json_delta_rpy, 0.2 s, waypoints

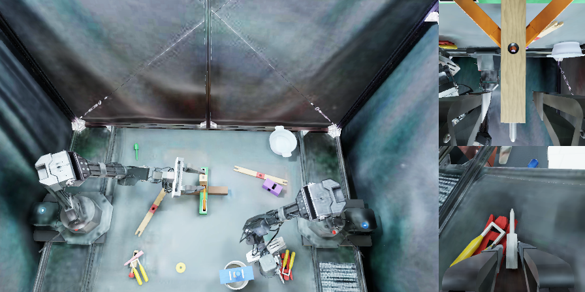R -174 -272 22, -57 -51 -65, -39 86 -34, 12. L 121 13 149, -1 -96 -29, 100 -1 0, 50. Camera -253 -18 1228, 43 -3 -90, 1 -100 3

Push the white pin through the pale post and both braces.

{"right": {"position": {"x": 5.5, "y": 5.7, "z": 27.1}, "rotation": {"roll": 0.6, "pitch": 0.0, "yaw": -2.2}, "grip": 0.00}, "left": {"position": {"x": 0.0, "y": -0.1, "z": 0.2}, "grip": 0.82}}
